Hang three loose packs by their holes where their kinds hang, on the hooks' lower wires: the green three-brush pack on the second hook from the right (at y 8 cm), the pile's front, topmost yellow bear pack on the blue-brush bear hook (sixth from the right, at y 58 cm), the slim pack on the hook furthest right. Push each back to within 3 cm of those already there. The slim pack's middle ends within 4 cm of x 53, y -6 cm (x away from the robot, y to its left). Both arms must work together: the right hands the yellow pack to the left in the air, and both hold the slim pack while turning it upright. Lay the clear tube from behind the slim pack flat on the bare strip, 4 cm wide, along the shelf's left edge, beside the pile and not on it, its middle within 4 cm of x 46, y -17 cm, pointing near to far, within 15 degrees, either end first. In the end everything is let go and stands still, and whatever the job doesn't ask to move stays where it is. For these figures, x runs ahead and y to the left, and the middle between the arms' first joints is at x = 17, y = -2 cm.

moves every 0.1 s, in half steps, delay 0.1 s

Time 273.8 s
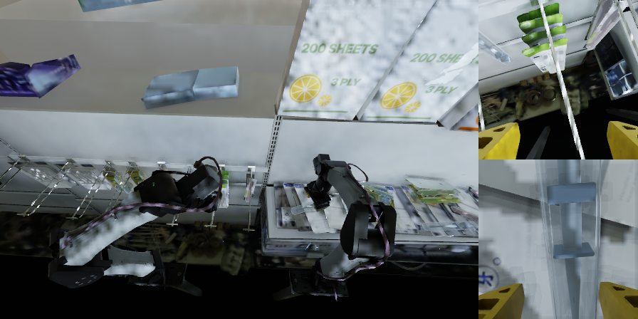C552 R580695344505600499530498405051 L472647328517584552595500469059

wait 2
R499502496501498496500
R503506492503496492500
R504510489504492489500
R504516482503492486500
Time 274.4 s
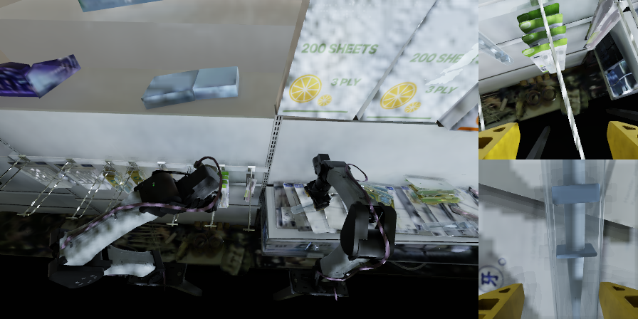C552 R580695344507600501531499405051 L472647328517584552595500469059

R505514485501494490500
R503510491500496494500
R505506493
R503506492
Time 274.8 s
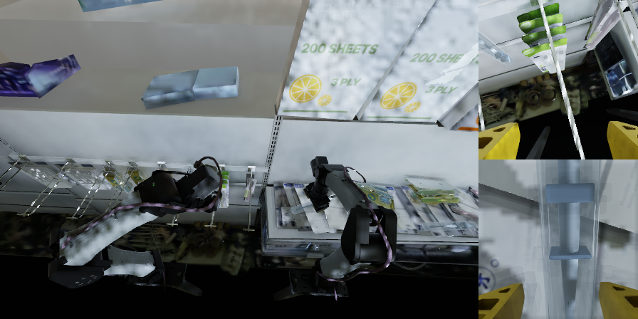C552 R580696343510599503533500406051 L472647328517584552595500469059

R501506490
R501506490
R501506490
R500504494
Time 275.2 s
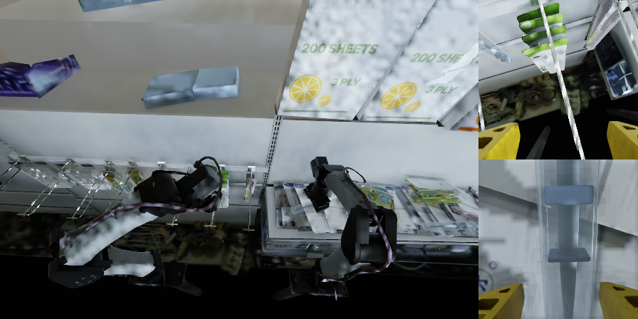C552 R581697343511599503534499406051 L472647328517584552595500469059

R499502496
hold
R500500500500500500460
R500500500500500500460
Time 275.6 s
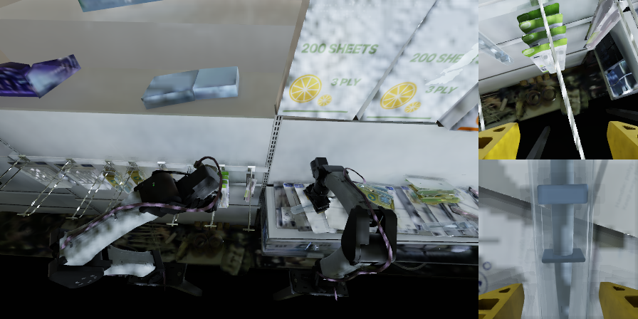C552 R581697342511599503534498406051 L472647328517584552595500469059

R500500500500500500467
R500500500500500500472
R500500500500500500472
R500500500500500500472
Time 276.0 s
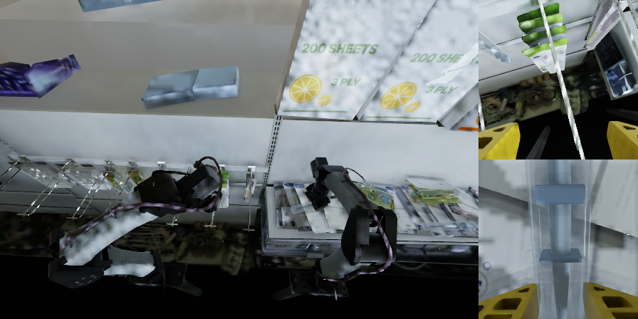C552 R581697342511599503534498406029 L472647328517584552595500469059

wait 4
R496482499500494500490
R494464498500486500490
R491452497501482498490
R489444500501478498490
R485452501501474498490
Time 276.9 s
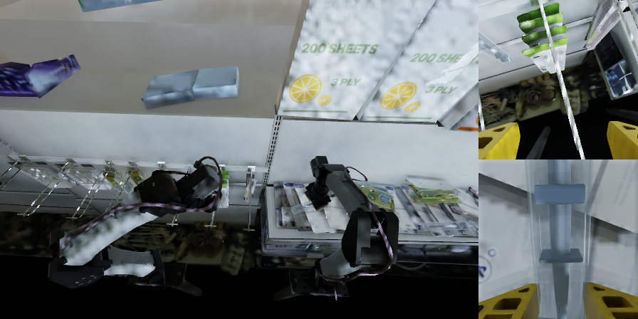C552 R580693342512599504540499408029 L472647328517584552595500469059

R481464500496470499490
R475476499496464499490
R470482502499460497490
R468486506499458497490
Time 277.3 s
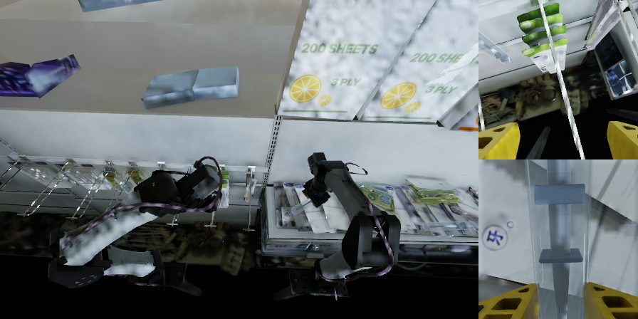C552 R576689342511599505553498416029 L472647328517584552595500469059

R469486510501458498490
R471486511501460498490
R472488513503460499490
R467488516503458499490
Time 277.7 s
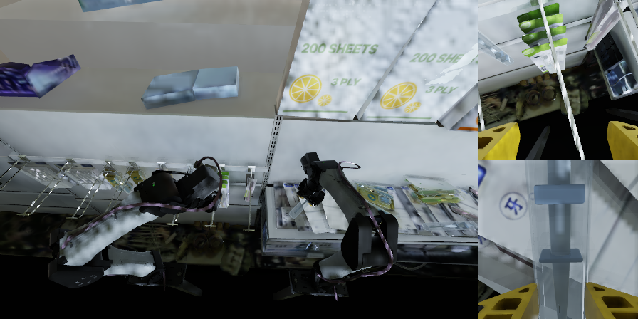C552 R572689343511599506568497427029 L472647328517584552595500469059

R464490517503454499490
R458490521503452499490
R456494523503450499490
R454498522503452499490
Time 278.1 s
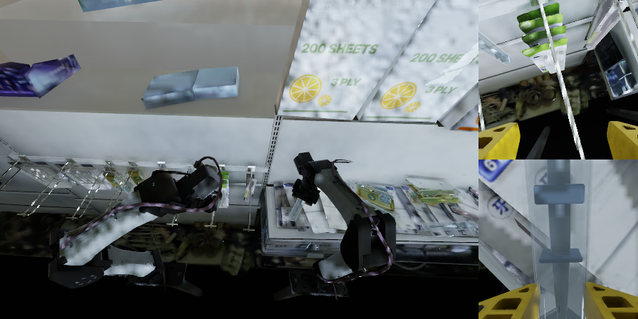C552 R566688343510599509583496444029 L472647328517584552595500469059

R454504522503456499490
R454510522500460500490
R453512524502462501490
R453514524502466501490
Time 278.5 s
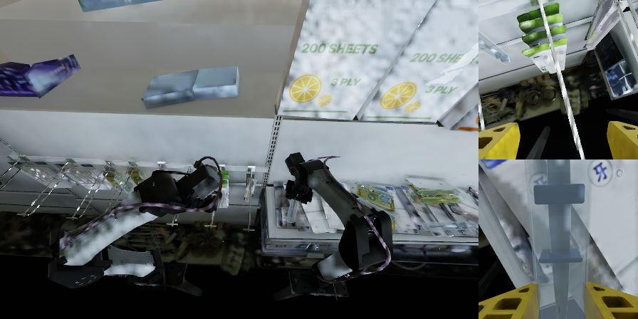C552 R559688344509599511594496466029 L472647328517584552595500469059

R452516521502470501490
R444526520502470501490
R438536520502470501490
R453530519502478501490
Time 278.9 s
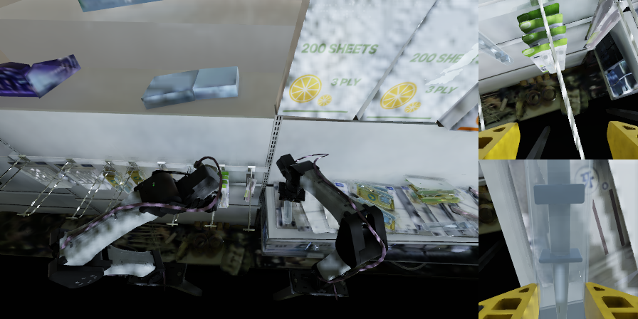C552 R551691345507599513599495484029 L472647328517584552595500469059

R464540517501484503490
R474544512499490502490
R476550508499492502490
R478548509
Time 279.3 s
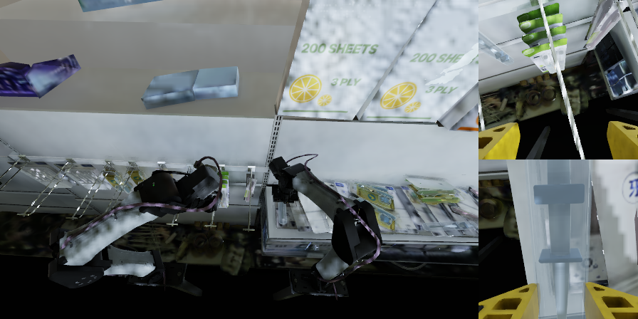C552 R546695346506599514600495493029 L472647328517584552595500469059

R481542510
R487536512
R488534509
R489532507
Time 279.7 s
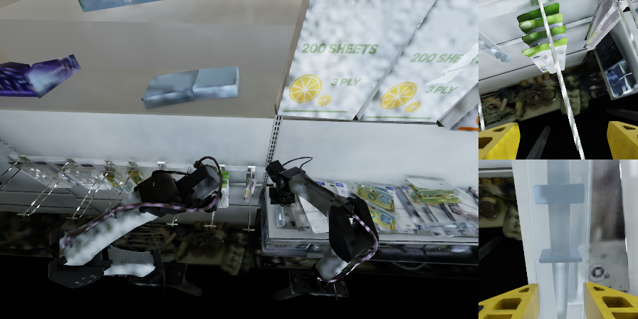C552 R544700346505599515600495496029 L472647328517584552595500469059

R489532507
R491532507
R492528506
R492522504
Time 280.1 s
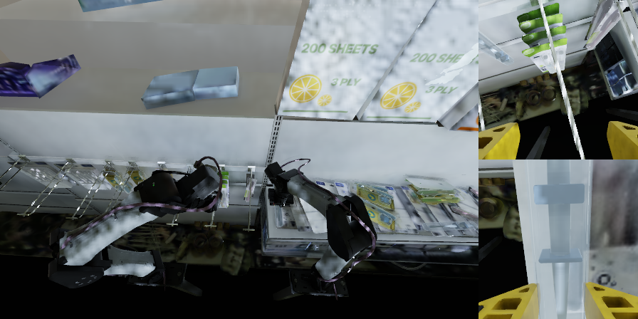C552 R543703347505599515600495496029 L472647328517584552595500469059

R494516504
R495514502
R495516502
R497514501
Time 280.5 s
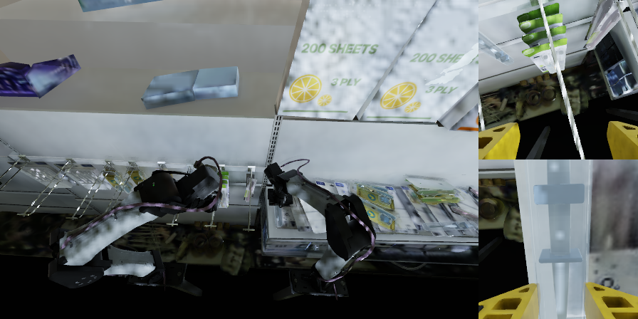C552 R543704347505599515600496496029 L472647328517584552595500469059

R497508501
hold
hold
hold
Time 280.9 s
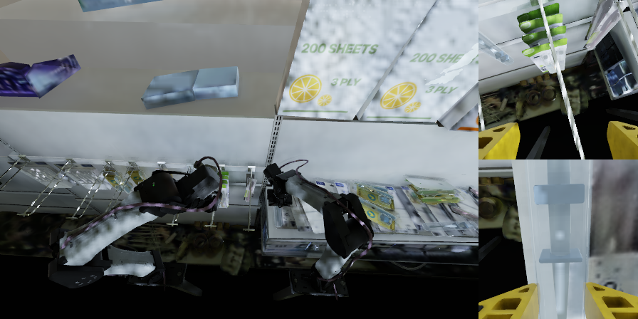C552 R543706347505599514600495496029 L472647328517584552595500469059

R487512500
R475524499500498500490
R477522500
R479524499
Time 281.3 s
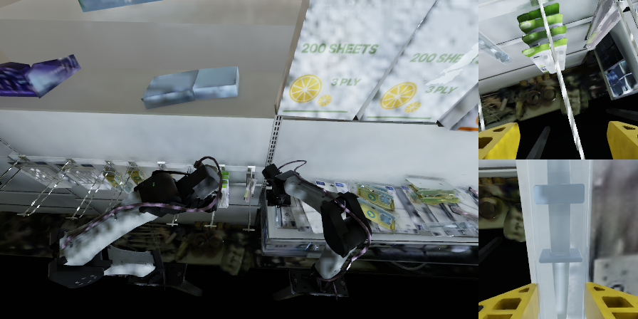C552 R542707347505599514600495496029 L472647328517584552595500469059

R486522504
R490518503500500500490
R493522502
R497520501
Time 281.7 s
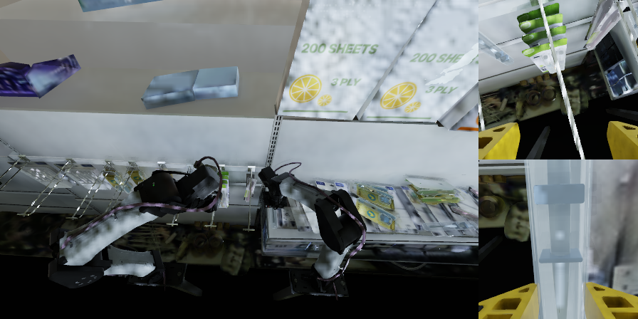C552 R539711347505599514600495497029 L472647328517584552595500469059

R498520499
R498514499
R498514499
R497516501
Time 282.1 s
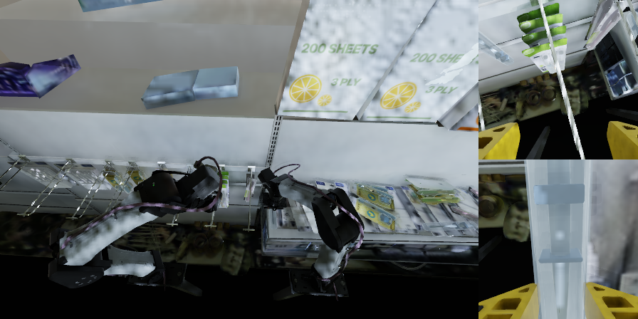C552 R539714347505599513600495497029 L472647328517584552595500469059

R500520500
R500518500
R500510500
hold
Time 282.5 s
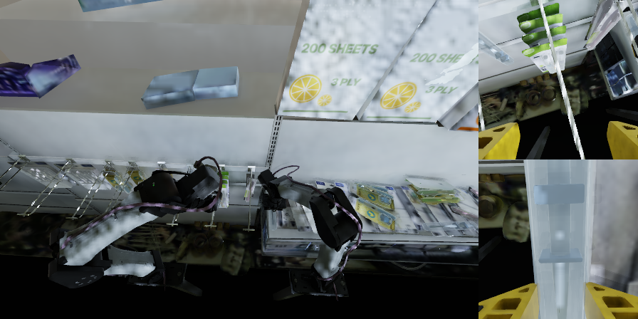C552 R539716347505599514600495497029 L472647328517584552595500469059

hold
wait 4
R498502499
R498502499500498500514
hold
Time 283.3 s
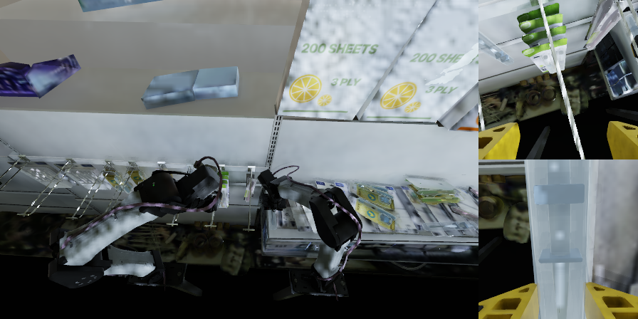C552 R538717347505599514600495497029 L472647328517584552595500469059

R498488499500498500506
R503474497499500497494
R503452497
R503428499
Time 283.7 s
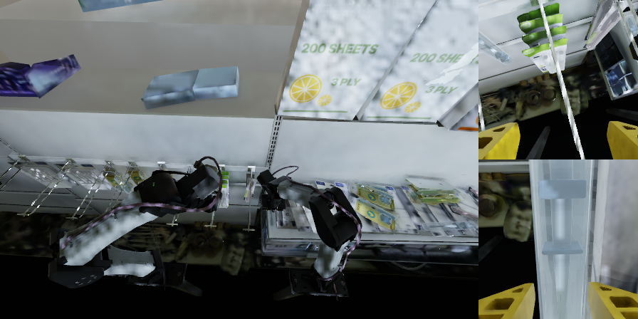C552 R538716346505599512600495497036 L472647328517584552595500469059

R506400496504500501512
R514380486506500502512
R523368476506500502519
R528366470502500501513
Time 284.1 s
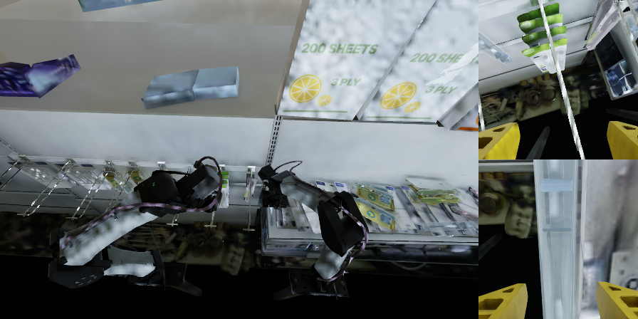C552 R538705346505599513600496497049 L472647328517584552595500469059

R524404475501500498507
R517444481
R516476485
R511484493
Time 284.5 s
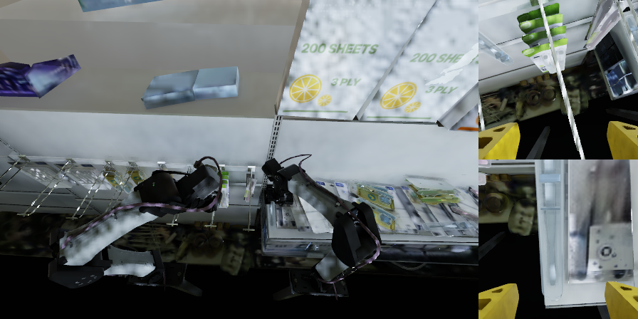C552 R540693343504599514600496498059 L472647328517584552595500469059

R509482499
R506482502
R505482504
R504482506
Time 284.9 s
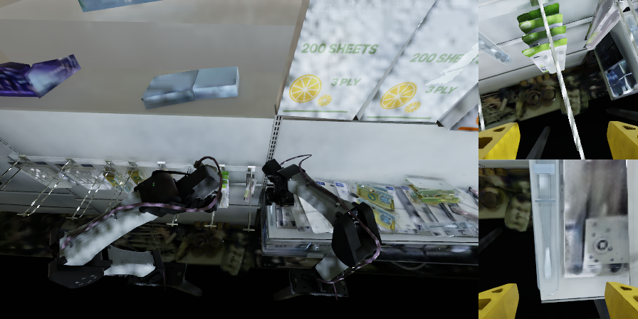C552 R541693341505599512600495498059 L472647328517584552595500469059

R502484507
R502492505
hold
hold
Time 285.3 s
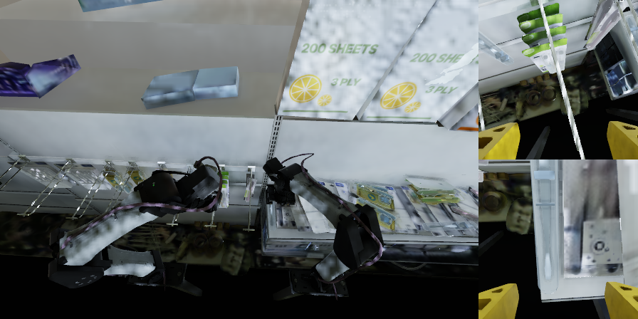C552 R541690342505599514600495498059 L472647328517584552595500469059

hold
hold
hold
hold
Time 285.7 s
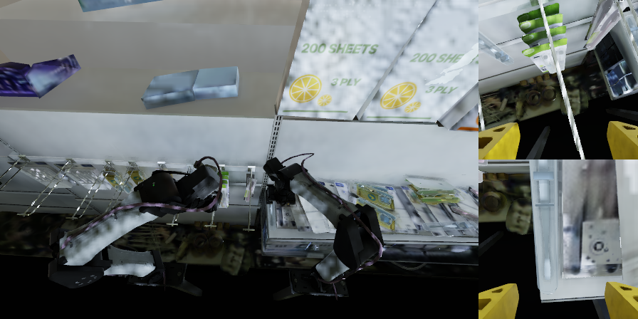C552 R541690342505599514600495498059 L472647328517584552595500469059

hold
hold
hold
hold
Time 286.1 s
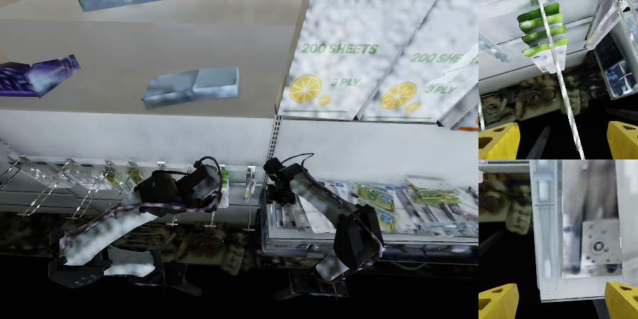C552 R541690342505599514600495498059 L472647328517584552595500469059

hold
hold
hold
hold
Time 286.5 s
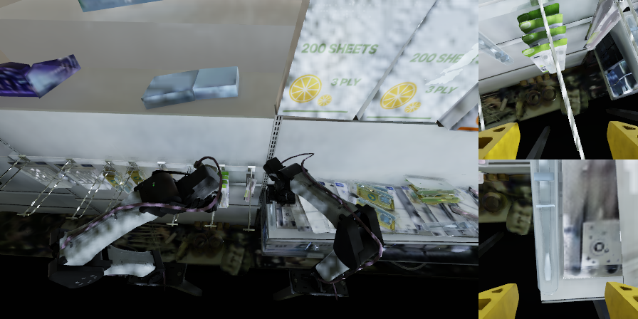C552 R541690342505599515600495498059 L472647328517584552595500469059

done
